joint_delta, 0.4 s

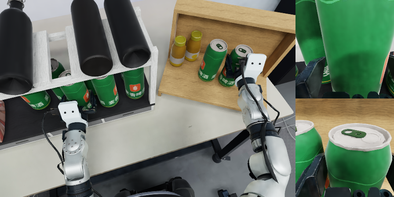R joints -47 -56 31 44 66 -1 -3, 463 -361 169, 97 -22 -6, -22 -98 -1, 66. L joints -24 9 8 -8 -6 30 -2, 425 171 130, 100 -1 -3, -1 -100 0, 78. Camera 64 9 681, 49 -8 -87, -16 -99 0

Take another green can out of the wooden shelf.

R476480488473502511492486 L552499493416497538492501
